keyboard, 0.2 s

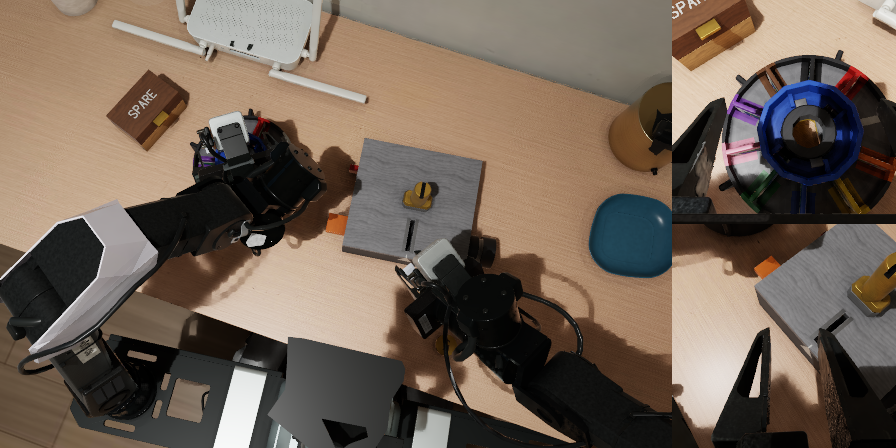R 98 767 119, -50 60 62, 78 1 63, 27. L -146 808 294, -30 59 75, 94 7 33, 94. Camera 929, 0 98 22, 100 0 0

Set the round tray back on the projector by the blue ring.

L> r1 i5 q6 j1
